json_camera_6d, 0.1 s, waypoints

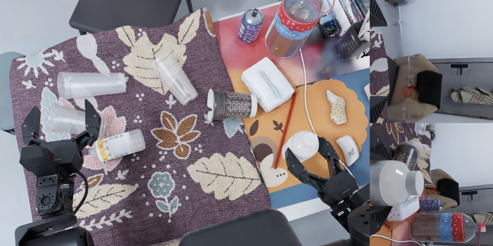R 302 56 929, -52 -74 43, 85 -47 24, 71. L -280 -53 802, -14 -86 48, 99 -14 4, 108. Camera 1030, 0 -25 -97
{"right": {"position": [0.302, 0.056, 0.929], "rotation": [-0.024, -0.486, -0.873, 0.853, -0.465, 0.235], "gripper": 0.071}, "left": {"position": [-0.280, -0.053, 0.802], "rotation": [-0.036, -0.483, -0.875, 0.989, -0.141, 0.037], "gripper": 0.108}}

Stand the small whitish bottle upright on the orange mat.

{"right": {"position": [0.332, 0.066, 0.947], "rotation": [-0.081, -0.403, -0.912, 0.808, -0.562, 0.176], "gripper": 0.065}, "left": {"position": [-0.280, -0.053, 0.802], "rotation": [-0.036, -0.483, -0.875, 0.989, -0.141, 0.037], "gripper": 0.108}}
